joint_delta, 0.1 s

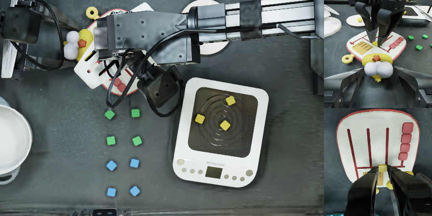R joints 2 25 3 -1 59 -130, -15 -13 36, 1 3 -100, -69 73 1, 12. L joints 5 19 58 16 -49 -7, -9 59 18, -14 -87 -47, -99 14 5, 54. Camera -114 -1 884, 0 -11 -99, 0 -99 11

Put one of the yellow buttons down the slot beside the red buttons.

R511508486500507507488 L499500500500500500460
